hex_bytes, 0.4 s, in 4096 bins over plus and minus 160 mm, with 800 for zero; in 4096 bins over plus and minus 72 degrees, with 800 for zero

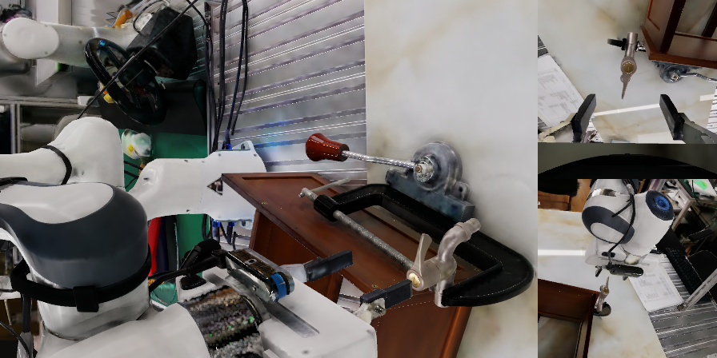R -430 410 -111, 6 97 24, -98 2 19, 78. Camera 656, -83 55 -2, 55 83 0

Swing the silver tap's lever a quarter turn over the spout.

done
